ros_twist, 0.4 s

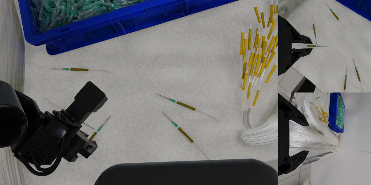R 266 -449 167, 75 30 -59, 38 -92 2, 103. L 170 262 14, 0 0 -100, -62 -79 -1, 19. Camera 144 -17 866, 17 18 -97, 4 -98 -17

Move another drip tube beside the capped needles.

right_twist: {linear: {x: 0.000, y: 0.000, z: 0.000}, angular: {x: 0.00, y: 0.00, z: 0.00}}
right_gripper: {position: 0.103}
left_twist: {linear: {x: 0.001, y: -0.002, z: 0.021}, angular: {x: 0.00, y: 0.00, z: 0.00}}
left_gripper: {position: 0.020}
